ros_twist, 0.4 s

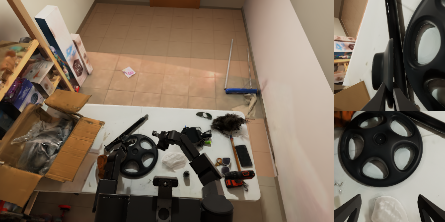R 464 68 249, 12 55 -82, 98 -20 1, 69. L 498 333 158, 76 15 -64, -52 -45 -73, 8. Camera -103 -7 1474, 56 2 -83, 6 -100 1

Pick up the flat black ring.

right_twist: {linear: {x: 0.000, y: 0.000, z: 0.000}, angular: {x: 0.00, y: 0.00, z: 0.00}}
right_gripper: {position: 0.070}
left_twist: {linear: {x: -0.020, y: -0.092, z: 0.016}, angular: {x: -0.02, y: -0.34, z: -0.60}}
left_gripper: {position: 0.000}
